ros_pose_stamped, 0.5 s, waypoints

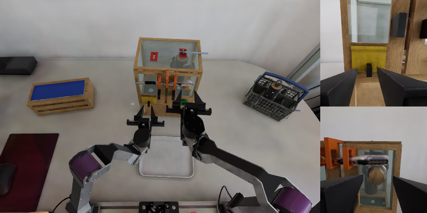R 403 -118 300, 100 -8 0, -8 -100 0, 52. L 421 49 160, 100 -6 0, -6 -100 1, 37. Camera 5 1 848, 52 -1 -85, -1 -100 1
right_pose: {position: {x: 0.4027, y: -0.1180, z: 0.3000}, orientation: {x: 0.706, y: -0.027, z: 0.707, w: 0.029}}
right_gripper: {position: 0.0519}
left_pose: {position: {x: 0.4214, y: 0.0488, z: 0.1602}, orientation: {x: 0.706, y: -0.020, z: 0.707, w: 0.024}}
left_gripper: {position: 0.0372}

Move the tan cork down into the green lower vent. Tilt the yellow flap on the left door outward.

right_pose: {position: {x: 0.4146, y: -0.1186, z: 0.2980}, orientation: {x: 0.706, y: -0.025, z: 0.707, w: 0.027}}
right_gripper: {position: 0.0518}
left_pose: {position: {x: 0.4339, y: 0.0472, z: 0.1574}, orientation: {x: 0.709, y: -0.025, z: 0.704, w: 0.023}}
left_gripper: {position: 0.0361}
